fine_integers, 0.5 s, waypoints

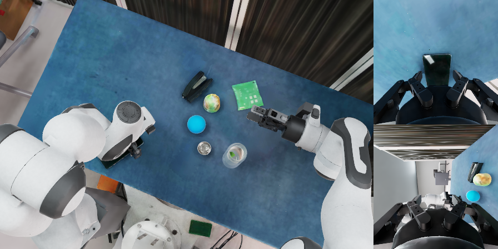R 550 -73 236, -16 99 1, 0 0 -100, 85. L 285 240 18, -19 9 -98, -38 -93 -1, 85. Camera 218 -64 1473, 16 11 -98, 53 -85 -1
54995,-7343,23594,-15620,-1258,1285,8494,28546,23998,1846,-30198,5909,3133,8491

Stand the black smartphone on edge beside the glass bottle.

54954,-7339,23593,-15626,-1257,1291,8491,28450,23985,1841,-30253,5776,3165,4111
